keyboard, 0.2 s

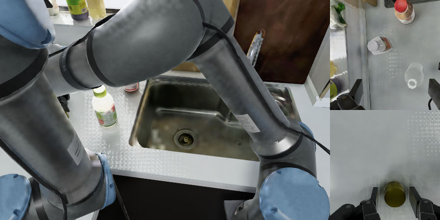R -383 625 555, 0 100 0, 23 0 97, 45. L -327 265 705, 19 94 29, -16 32 -93, 88. Camera 840, -1 74 68, 100 1 0

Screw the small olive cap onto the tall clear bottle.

R> f1 x40 L> x1
